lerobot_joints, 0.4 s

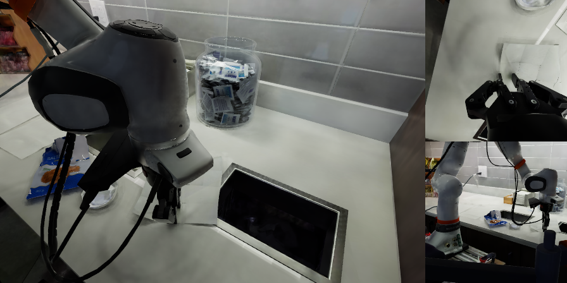R joints -18 19 -24 -128 15 145 5, 401 -369 14, 0 0 -100, 85 52 0, 32. Camera 233 -577 399, 66 44 -61, 57 -82 2
{"j1.pos": -17.9, "j2.pos": 19.2, "j3.pos": -24.2, "j4.pos": -128.0, "j5.pos": 15.0, "j6.pos": 145.5, "j7.pos": 4.6, "grip.pos": 37}

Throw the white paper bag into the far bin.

{"j1.pos": -18.0, "j2.pos": 19.7, "j3.pos": -24.2, "j4.pos": -127.8, "j5.pos": 14.6, "j6.pos": 145.3, "j7.pos": 5.0, "grip.pos": 0}
